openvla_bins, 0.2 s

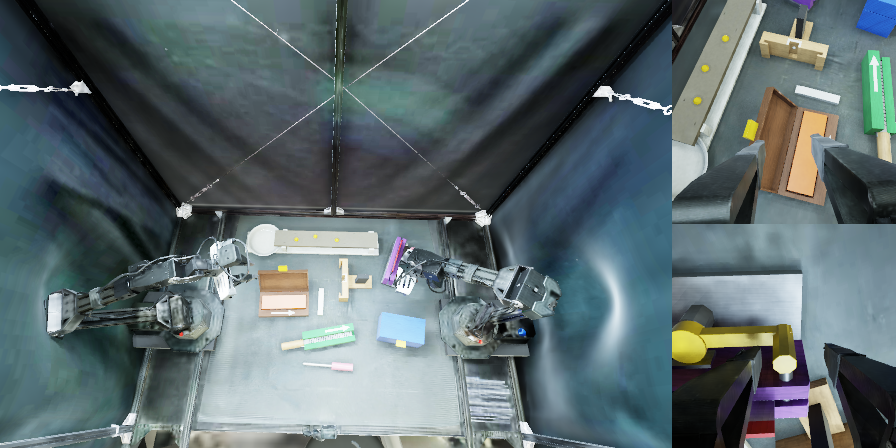R 224 197 1210, -1 45 89, -35 83 -43, 41. L -236 130 978, 71 7 70, 32 86 -41, 30. Camera 1239, 2 -44 -90

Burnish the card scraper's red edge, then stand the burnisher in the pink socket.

128 128 128 128 129 127 172 128 128 128 128 128 128 121
